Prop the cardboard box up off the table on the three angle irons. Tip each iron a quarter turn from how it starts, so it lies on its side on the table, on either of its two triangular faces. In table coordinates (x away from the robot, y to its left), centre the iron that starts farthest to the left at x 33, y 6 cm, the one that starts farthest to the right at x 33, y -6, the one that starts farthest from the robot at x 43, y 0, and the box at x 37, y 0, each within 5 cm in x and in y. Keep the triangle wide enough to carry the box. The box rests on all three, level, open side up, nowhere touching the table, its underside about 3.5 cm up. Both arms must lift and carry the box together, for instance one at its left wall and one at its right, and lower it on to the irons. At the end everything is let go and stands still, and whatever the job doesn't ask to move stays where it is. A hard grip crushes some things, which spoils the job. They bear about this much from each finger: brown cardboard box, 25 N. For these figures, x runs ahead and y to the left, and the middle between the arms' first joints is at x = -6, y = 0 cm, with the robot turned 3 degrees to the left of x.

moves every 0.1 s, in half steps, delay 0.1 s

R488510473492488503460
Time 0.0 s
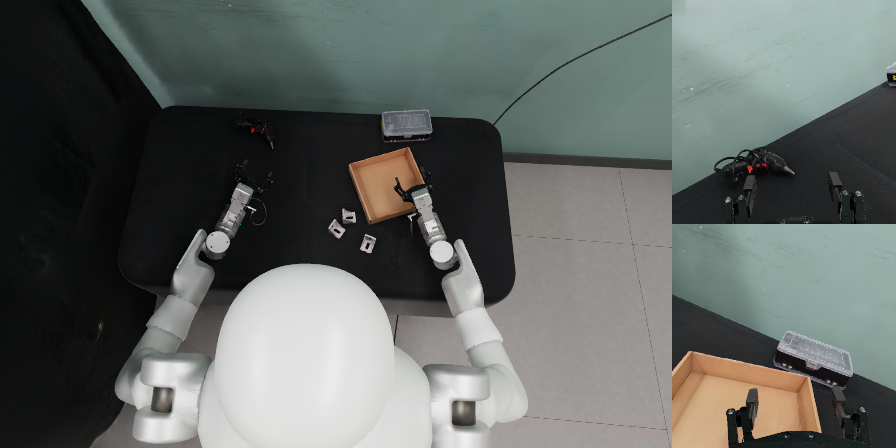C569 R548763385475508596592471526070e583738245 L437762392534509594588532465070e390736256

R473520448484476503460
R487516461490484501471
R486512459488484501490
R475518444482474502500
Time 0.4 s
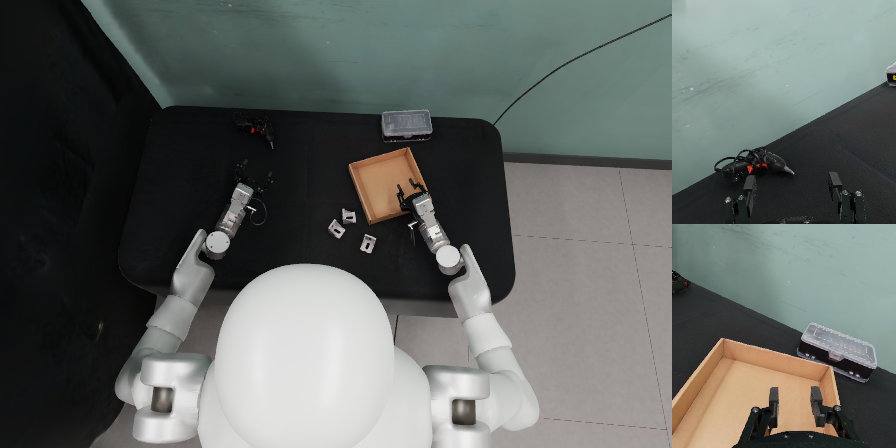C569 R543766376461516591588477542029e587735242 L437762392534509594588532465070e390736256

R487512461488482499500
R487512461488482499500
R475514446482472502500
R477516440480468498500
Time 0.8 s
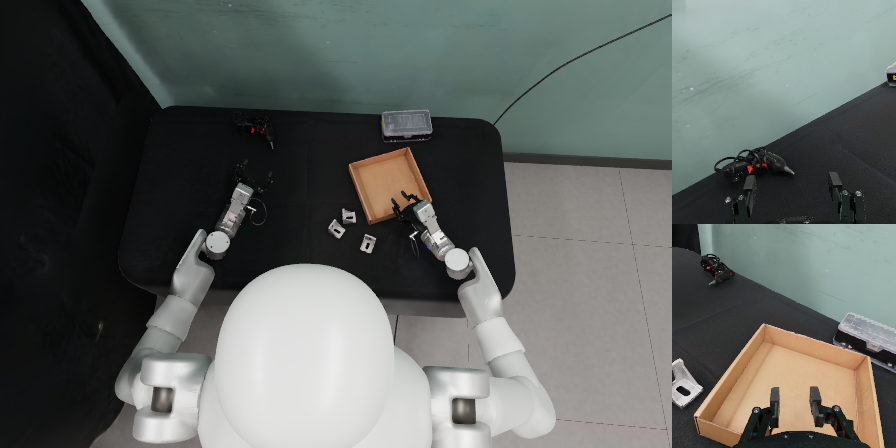C569 R539769366445526580579483559029e592730239 L437762392534509594588532465070e390736256

R477514444482468496500
R475510444482468496500
R475508444481470494500
R477508446483472493500
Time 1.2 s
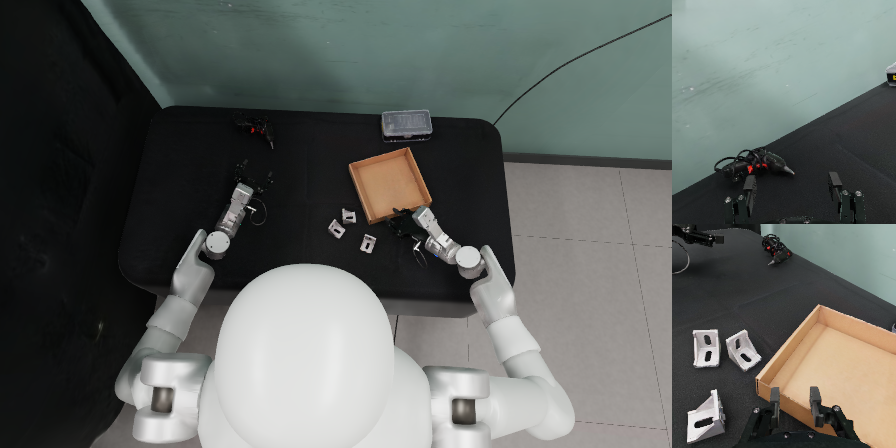C569 R533772354430538560562491578029e598725240 L437762392534509594588532465070e390736256

R480506454487474493500
R483506463490480495500
R485504471492486495500
R488504475494488497500
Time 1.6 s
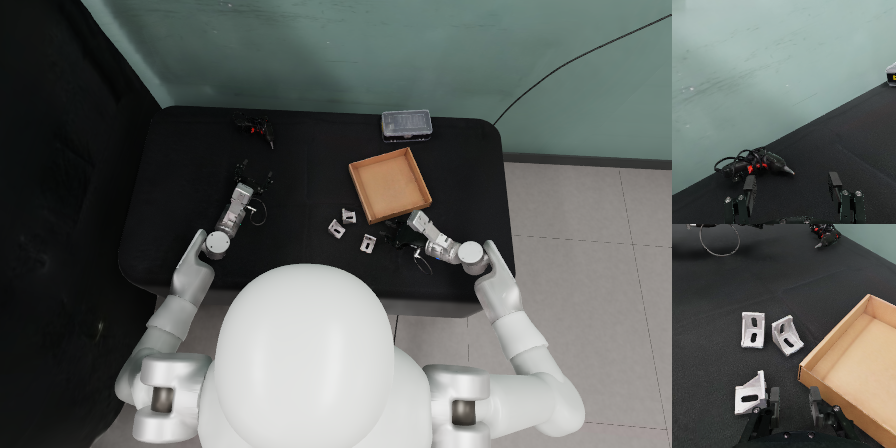C569 R529773345423546545549496587029e600722242 L437762392534509594588532465070e390736256

R492502479496488496500
R494504482496492496500
R495502486498494496500
R493502485498494498500
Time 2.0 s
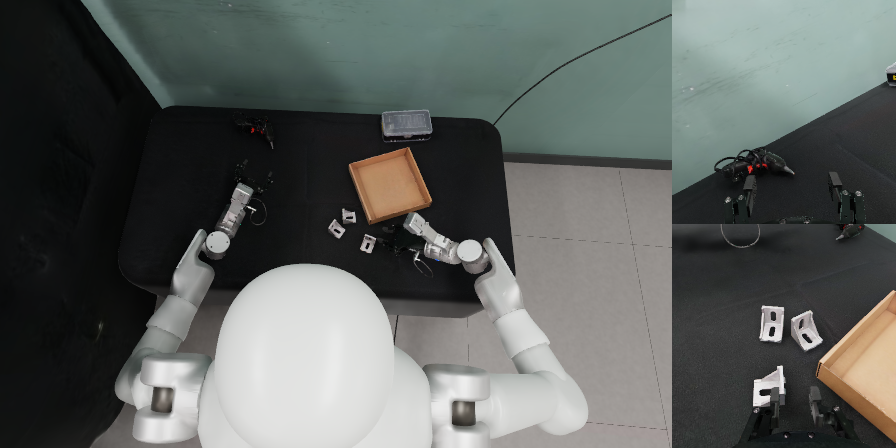C569 R527774342422548539544498590029e601721242 L437762392534509594588532465070e390736256

R495502486496494498500
R495504484496492498500
R497502490498494498500
R500502496
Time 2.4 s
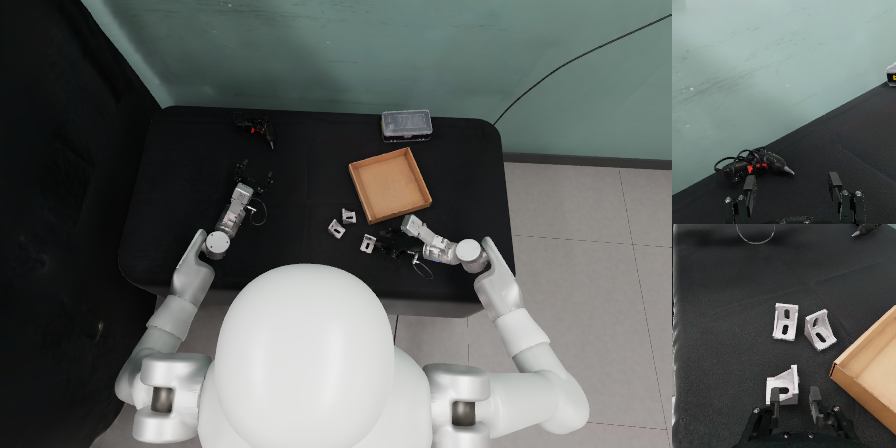C569 R526774339420549535540500592029e601720243 L437762392534509594588532465070e390736256

hold
hold
hold
R489518509
R476530518
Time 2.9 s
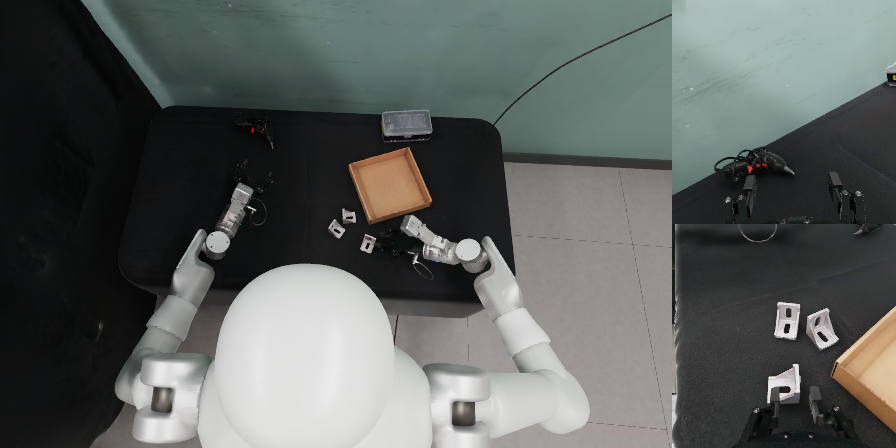C569 R526776340421551534539499592029e600721244 L437762392534509594588532465070e390736256

R475522514502500500500
R481512514
R481514512
R481512510
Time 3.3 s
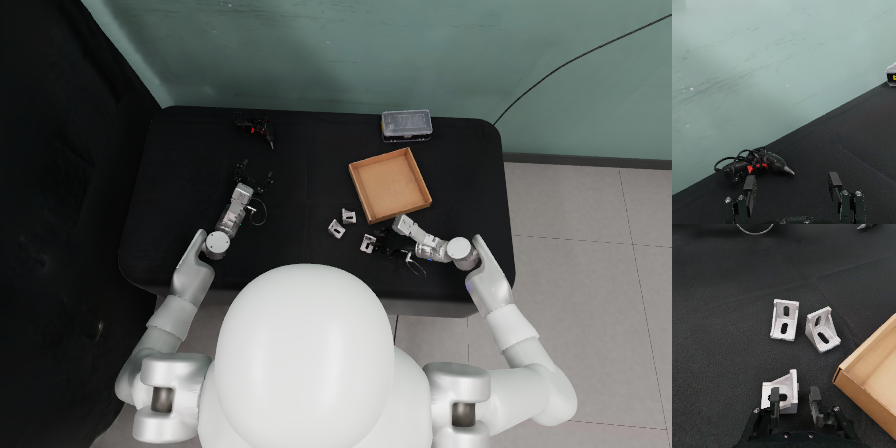C569 R521780342421551535539498592029e597724246 L437762392534509594588532465070e390736256

R485508507
R492504505500502502472
R496500502500502502472
R498500500500500500484
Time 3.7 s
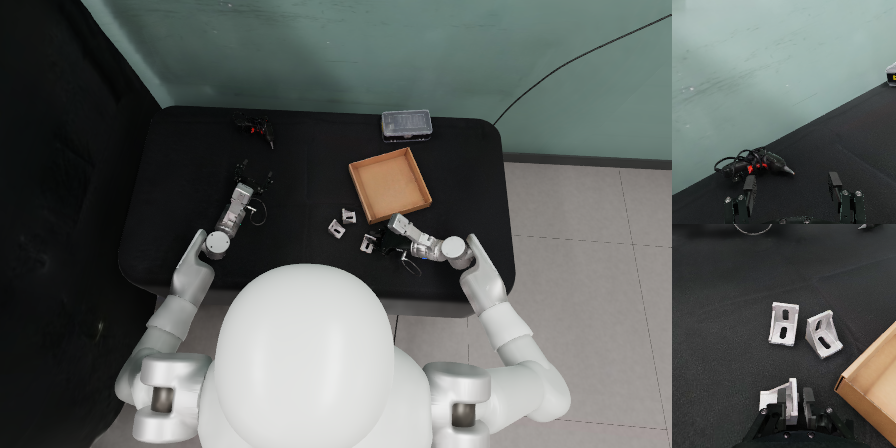C569 R519781343421550535540498592007e596726247 L437762392534509594588532465070e390736256

R498500500500500500494
R498500500500500500494
R498500500500500500494
R498482500
R498464500
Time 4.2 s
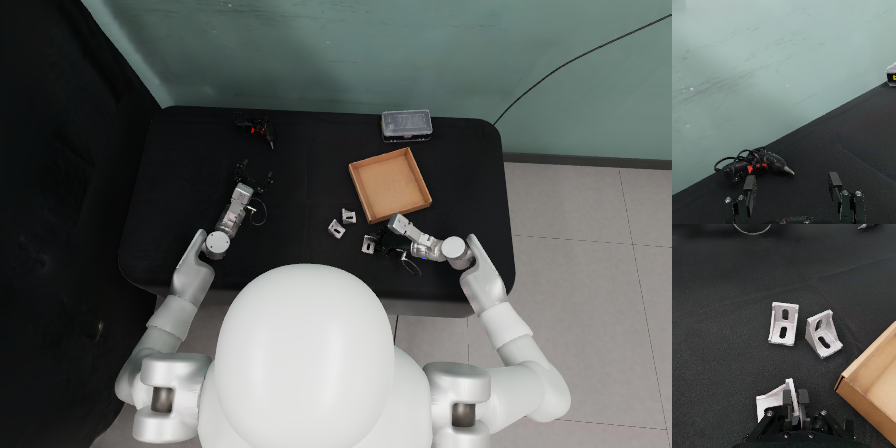C569 R519780343421551535540499592007e596726247 L437762392534509594588532465070e390736256

R502472502
R504490504
R504498502
R504498502
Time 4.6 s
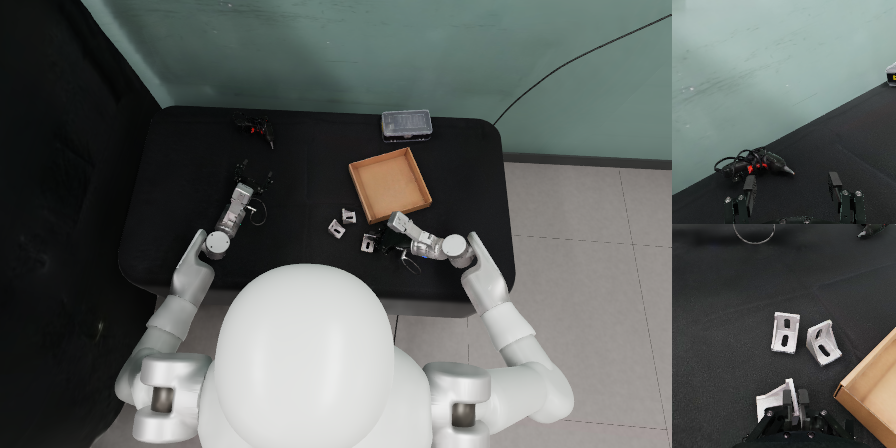C569 R519777343421550535540498592007e597725247 L437762392534509594588532465070e390736256

R504498502
hold
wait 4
R498490498495490490494 L516504475492502499460
R495482494492480479494 L529508447484502495460
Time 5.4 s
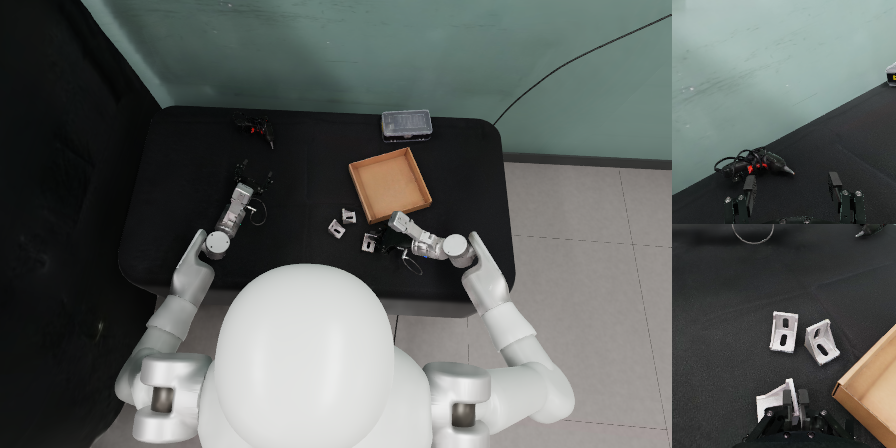C569 R519777342422553531537500593007e597724248 L438763390534511593588531464058e389736255

R494480503499484484494 L522506458490502497470
R494488503501488488494 L522506458488504497489
R495496494496486482494 L527508445482504496500
R492490495496484482494 L534506435480504496500
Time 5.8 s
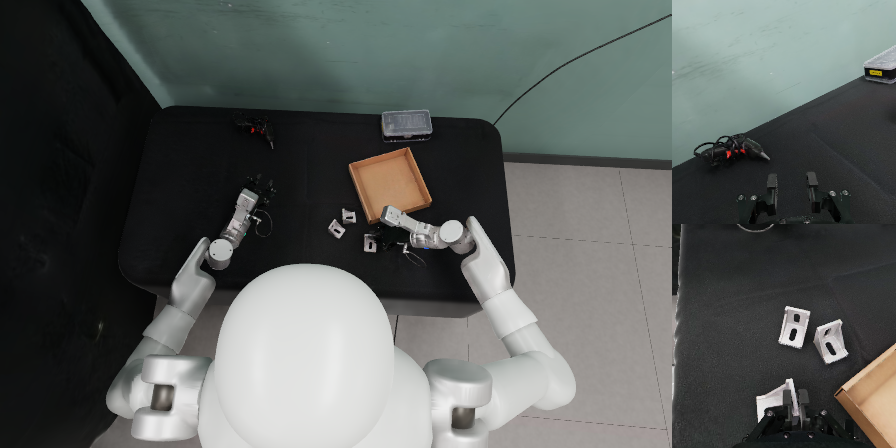C569 R519774342426564522527498596007e598721254 L444764380537521591588523459029e387735249

R490490499499488490494 L522504458486502497500
R490496497499488488494 L523502460486504497500
R489500493498484482494 L527504445480506496500
R488494495498482482494 L535504437478508496500
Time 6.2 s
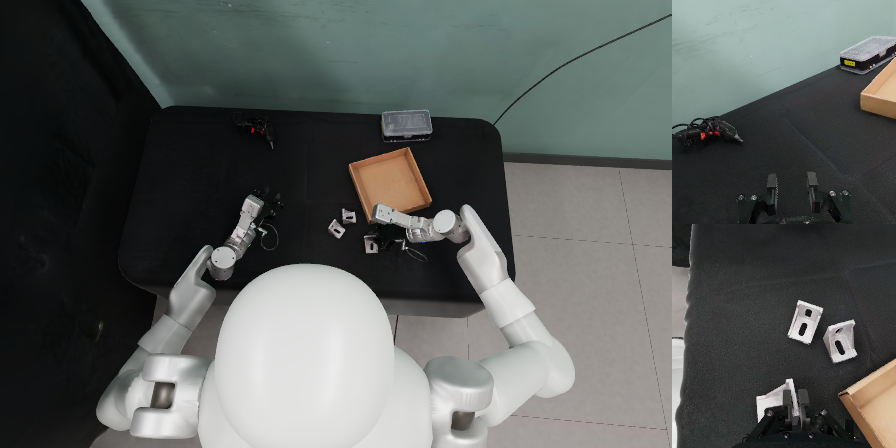C569 R518773341432572514517497599007e597719260 L450765370540532586587515454029e384733244

R488494495500484482494 L537504437478508498500
R488496497500484482494 L537504437480508498500
R485496493500482482494 L535502437480506498500
R490496499501490490494e500476528 L521502460488504499500
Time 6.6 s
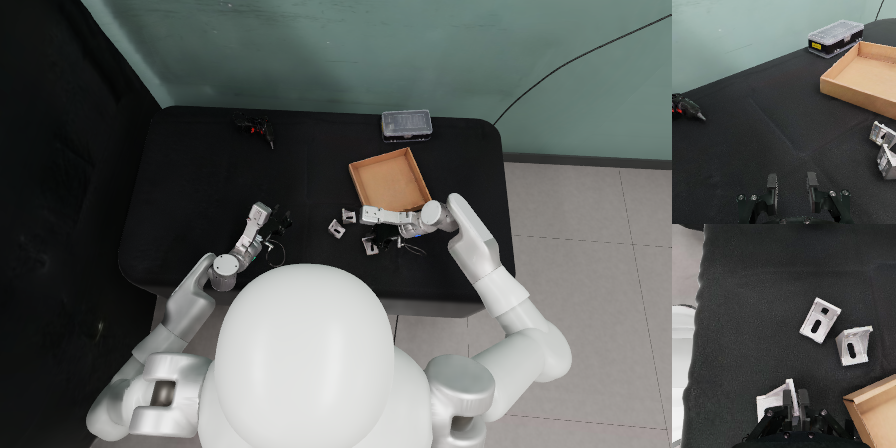C569 R517773339442581506504496600007e595716267 L457767356545545577585505448029e382732240

R490498495501486486494e499468536 L521500462490504499500
R495502492504478472494 L528504447484506499500
R485496493505474469494 L521500464490504499500
R479496490506474473494 L505498492
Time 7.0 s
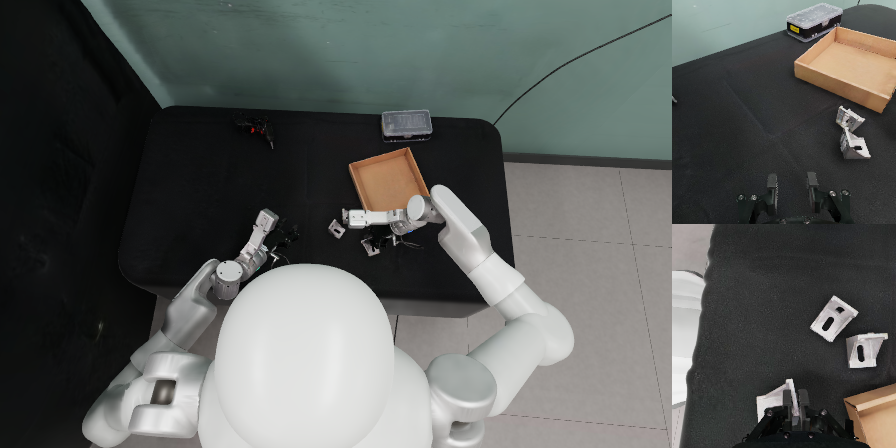C569 R515773338455589500490495599007e594711275 L462767349548550572583500445029e381731238

R481498492508474473494e482456552
R483498489508474471494e483448554
R487496493511474471494
R483498491512474473494
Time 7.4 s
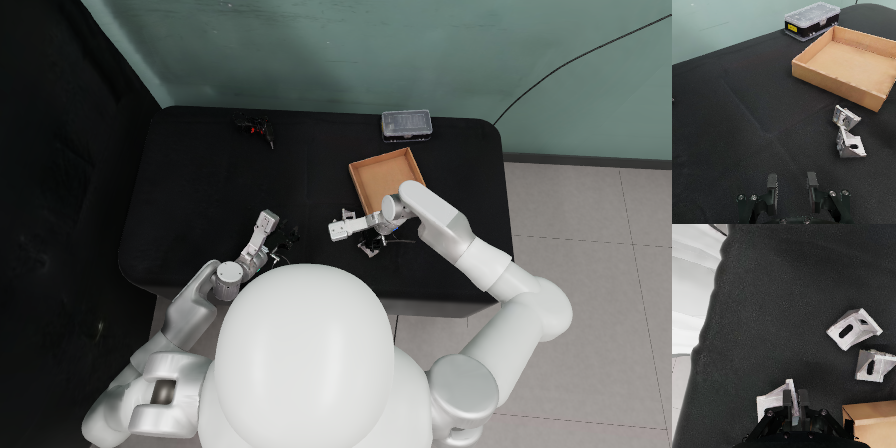C569 R513773336474597499472493596007e589704285 L462767348548550572583500445029e381731237

R483500489512474473494
R483498489514474473494e470446547
R483500489516474475494e468438545
R490498495518472472494
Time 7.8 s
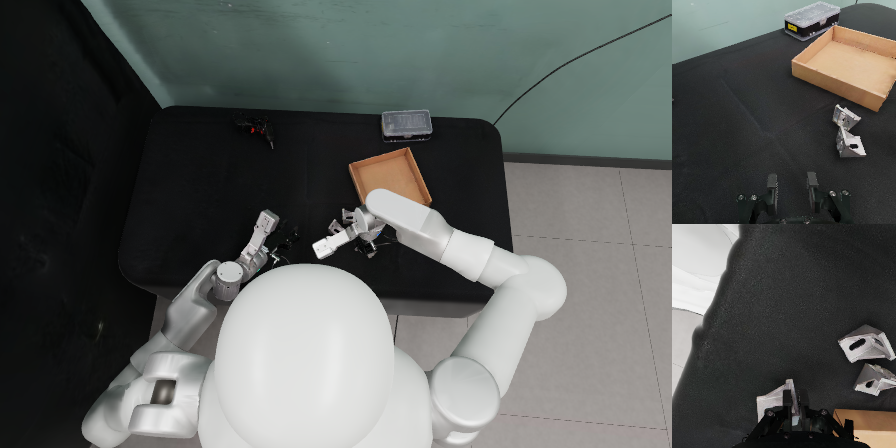C569 R510773334493600506454492588007e583697293 L462767348548550572583500445029e381731237

R487502493518474474494
R485504491518474476494
R487506489518474476494e455450534
R487508489520474478494e449442535
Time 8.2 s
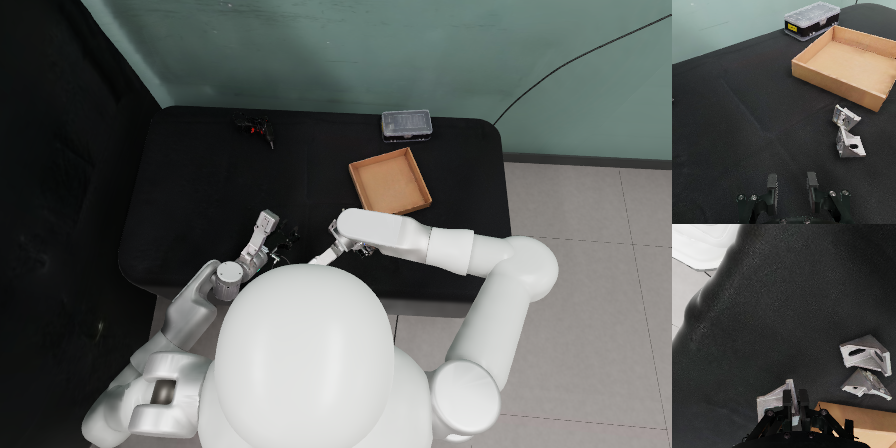C569 R508774332508598518438491578007e576690299 L462767348548550572583500445029e381731237

R492508499524474478494
R492514497524474478494
R489526493522474480494
R491538493523474482494e430476522
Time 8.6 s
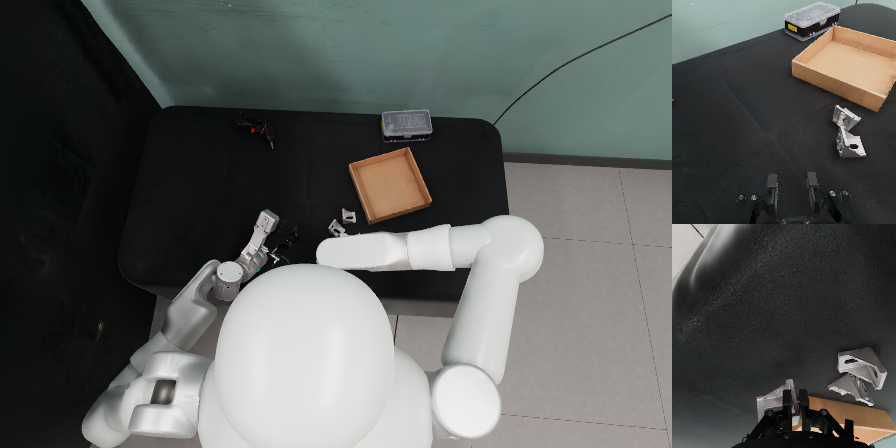C569 R506777332518591538424489563007e566683304 L462767348548550572583500445029e381731237

R495542494517482488494e439482517
R500536498511488491494
R500530500504494496494
R498524498
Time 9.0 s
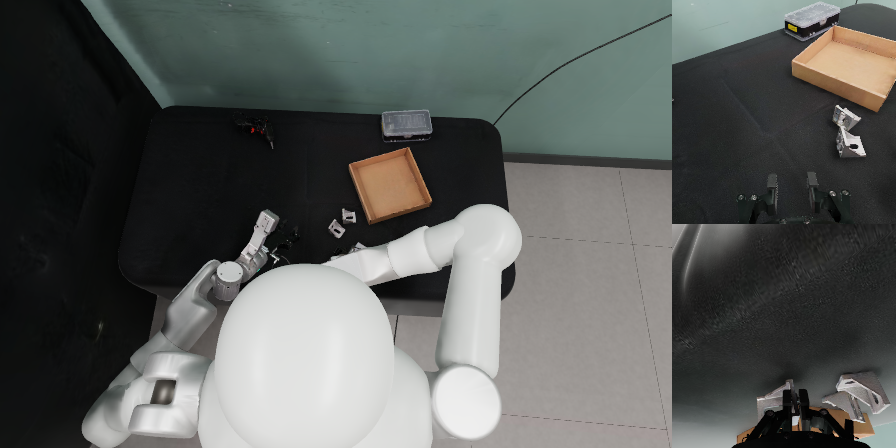C569 R506785331519586547418488555007e557682307 L462767348548550572583500445029e381731237

R498512500502498498516
R498506500502500498516
R500502500500500500513
hold
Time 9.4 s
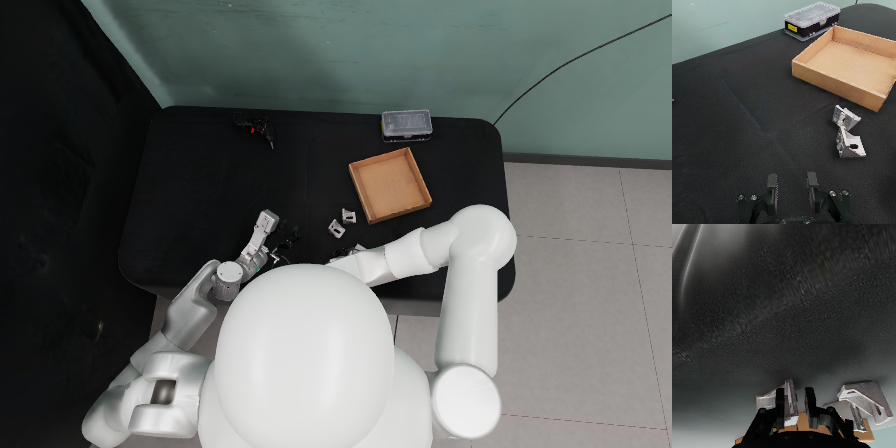C569 R505786331520586547417488555021e556683307 L462767348548550572583500445029e381731237

hold
hold
hold
R497472490
R496444480500496500500
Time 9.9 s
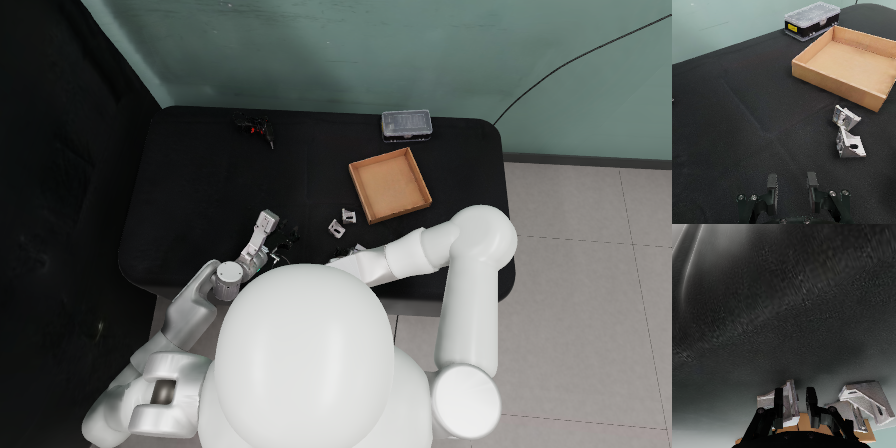C569 R505785330520586547417489555022e557681307 L462767348548550572583500445029e381731237

R497452490
R519458506500490498500e518446494
R540452517500482496500e541432486
R549442528502482496500
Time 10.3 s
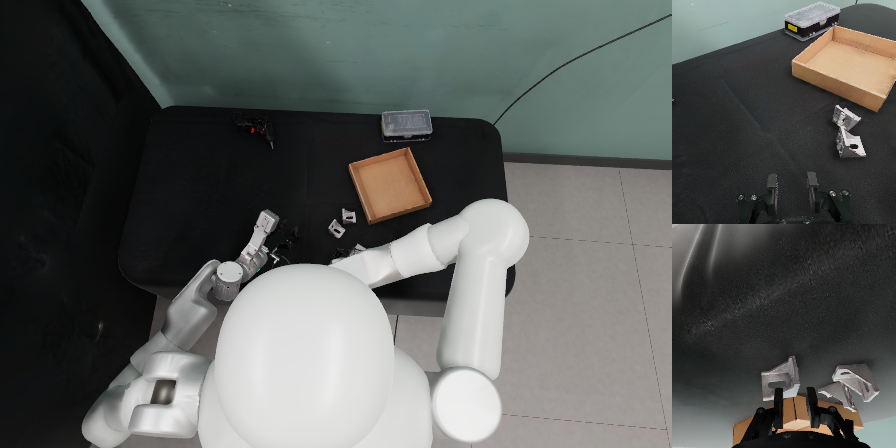C569 R508775329516586548412490547022e561672305 L462767348548550572583500445029e381731237

R555458533500480496506
R560472543500476496506
R560480539500480496500
R560484539502478496500 L524510498
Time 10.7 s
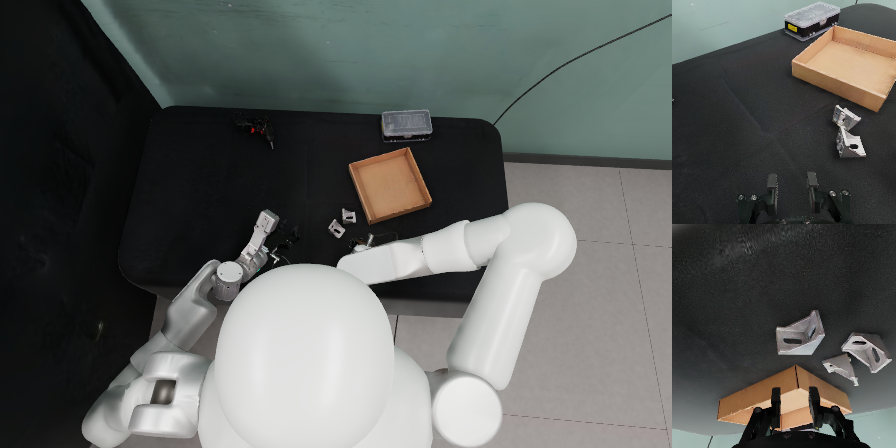C569 R518769336510587549405493532027e574663299 L462767348548550572583500445029e382732238

R562488541501472494500 L548520494
R553490529499480494500e567506460 L545520492
R553492533500482496500e570522456 L550518494
R553500535500480498500 L558518495
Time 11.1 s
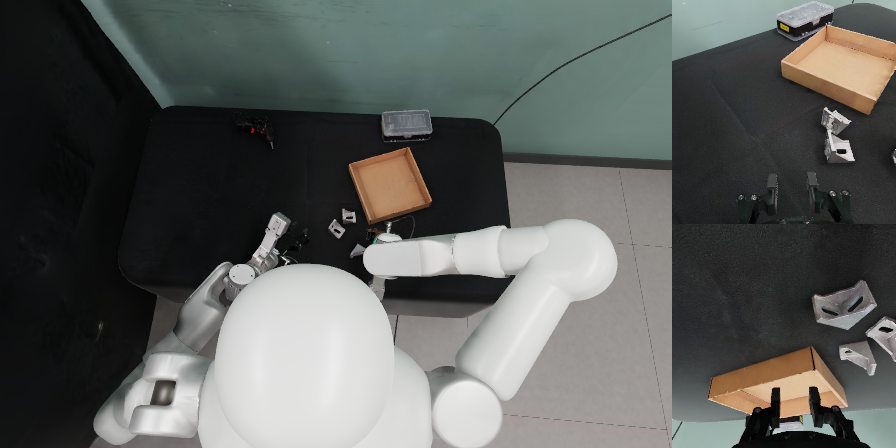C569 R528767343503587550401496512027e585661291 L470770348547550573584501445029e387736239

R557500535502482496500 L562518493
R538498523500490498500e538520471 L536512497
R532498519500494498500e540532470 L526508496
R528502518500494500500 L526508498
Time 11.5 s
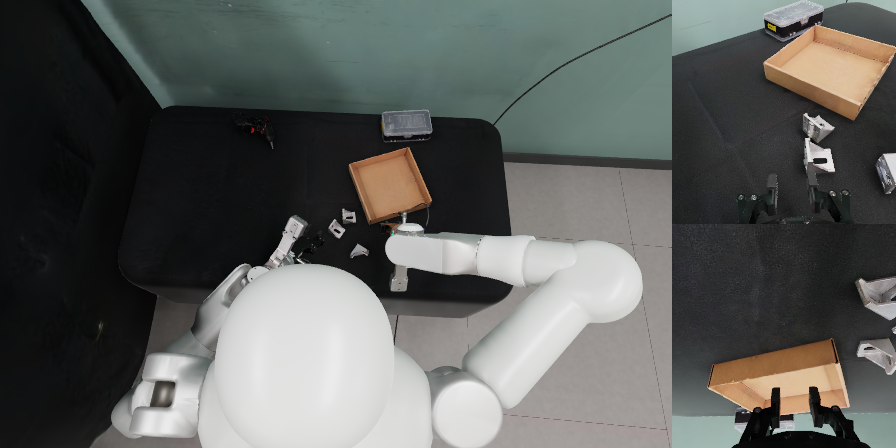C569 R536767348499587550400499501027e594663285 L479772347547550572584500445029e393739241

R528502518500494500500 L528508496
R525502516502494498500e522524480 L522508496
R523500514502496498500e524530478 L516508497
R519504508498498500500 L514506499
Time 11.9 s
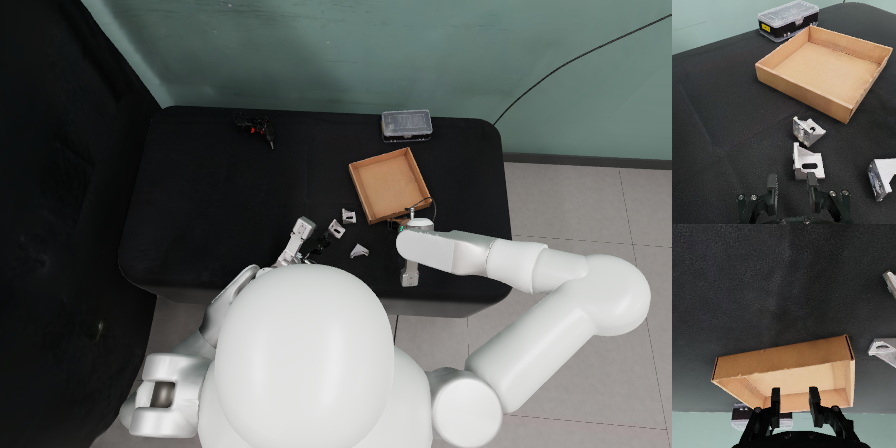C569 R540767350497586550400499495027e598667281 L484773346548550572583500445029e396741241

R515502511500496500500 L512506499
R515500511 L514506497
R519500508500496498500e513518485 L514506497
R515500509e513520487 L510506499
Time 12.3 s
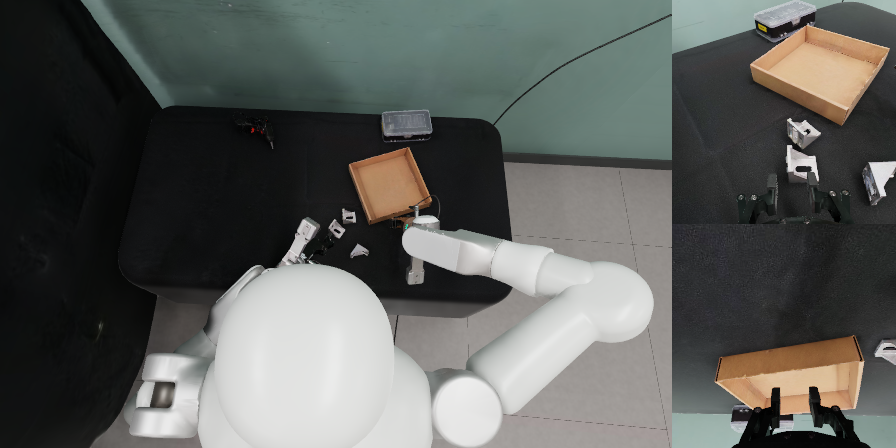C569 R542767352496587550400500491027e600669279 L486774346548550572583500445029e398742242

R508502505 L504504500
R504500502
R504500502
R504500502
